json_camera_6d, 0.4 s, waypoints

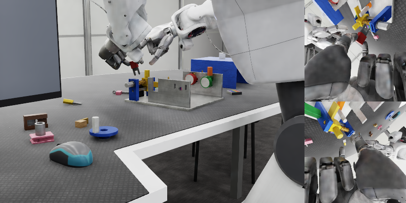R -18 -136 1277, -30 93 -22, 79 12 -60, 30, tips -52 -77 196, -49 -115 196, -28 -79 94, -8 -80 88, 11 -86 81. L -62 -126 1205, 44 53 73, -90 17 41, 18, tips -47 85 188, -47 115 190, -26 85 90, -5 87 85, 13 92 75. Camera 251, 0 -98 -20
{"right": {"position": [-0.018, -0.136, 1.277], "rotation": [0.531, 0.351, 0.771, 0.792, 0.117, -0.599], "gripper": 0.030, "thumb": [-0.052, -0.077, 0.196], "index": [-0.049, -0.115, 0.196], "middle": [-0.028, -0.079, 0.094], "ring": [-0.008, -0.080, 0.088], "little": [0.011, -0.086, 0.081]}, "left": {"position": [-0.062, -0.126, 1.205], "rotation": [-0.095, 0.829, -0.551, -0.895, 0.171, 0.411], "gripper": 0.018, "thumb": [-0.047, 0.085, 0.188], "index": [-0.047, 0.115, 0.190], "middle": [-0.026, 0.085, 0.090], "ring": [-0.005, 0.087, 0.085], "little": [0.013, 0.092, 0.075]}}

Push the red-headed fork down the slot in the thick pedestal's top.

{"right": {"position": [-0.018, -0.136, 1.277], "rotation": [0.532, 0.351, 0.770, 0.792, 0.117, -0.600], "gripper": 0.031, "thumb": [-0.052, -0.077, 0.196], "index": [-0.049, -0.114, 0.196], "middle": [-0.028, -0.079, 0.094], "ring": [-0.008, -0.080, 0.088], "little": [0.011, -0.086, 0.081]}, "left": {"position": [-0.065, -0.131, 1.212], "rotation": [-0.305, 0.801, -0.516, -0.867, -0.010, 0.498], "gripper": 0.001, "thumb": [-0.047, 0.085, 0.188], "index": [-0.047, 0.115, 0.190], "middle": [-0.026, 0.085, 0.090], "ring": [-0.005, 0.087, 0.085], "little": [0.013, 0.092, 0.075]}}
